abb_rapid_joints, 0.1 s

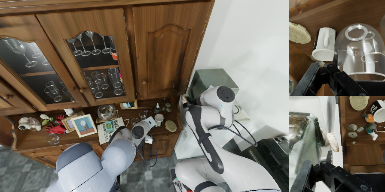R joints -2 -63 -7 -159 -4 126 -6, 350 -354 402, 48 0 -88, -1 100 -1, 88. L joints 44 -24 -101 -154 -26 188 -20, 386 -62 157, 58 -18 -79, 30 96 0, 73. Camera -121 -36 1069, 66 -2 -75, -6 -100 -3
T_ROB_R: MoveAbsJ [-1.9,-62.8,-7.0,-159.2,-4.1,125.8,-5.7], vmax, fine, tool0;
T_ROB_R: g_MoveTo 87.7;
T_ROB_L: MoveAbsJ [43.9,-23.8,-101.4,-154.5,-26.4,188.2,-20.1], vmax, fine, tool0;
T_ROB_L: g_MoveTo 72.7;

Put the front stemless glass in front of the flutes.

T_ROB_L: MoveAbsJ [27.9,-29.4,-85.6,-155.0,-30.3,181.6,-19.3], vmax, fine, tool0;
T_ROB_L: g_MoveTo 31.8;
